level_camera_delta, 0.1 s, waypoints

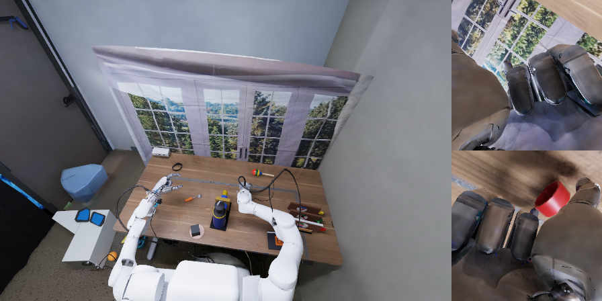R 159 1252 759, 3 100 -1, -45 0 -90, 67, tips -54 -130 228, -50 -210 228, -17 -148 123, 4 -150 118, 19 -160 112. L -259 1040 710, 91 34 25, -26 0 97, 69, tips -77 120 226, -79 203 225, -34 144 124, -13 145 122, 3 152 113. Camera 1280, 3 72 69, 100 -4 0

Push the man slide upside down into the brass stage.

R506462496500501500505t500501500i499499500 L501500499500500500503t500500500i500500500
